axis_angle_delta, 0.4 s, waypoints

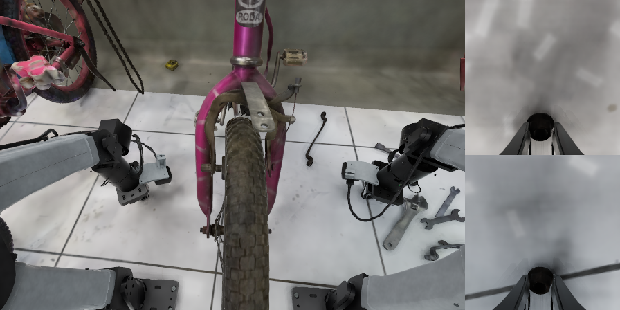R 264 -363 20, -1 1 -100, 95 -31 -1, 18. L 239 270 19, -2 0 -100, -87 -49 2, 18. Camera 57 -5 564, 50 4 -86, 4 -100 -2

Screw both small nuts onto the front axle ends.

right position: 0.3 3.1 4.1; rotation: 0.66 -0.75 0.01 9.0; gripper: 1.2
left position: -2.8 -3.2 3.6; rotation: -0.48 0.18 0.86 22.7; gripper: 1.2
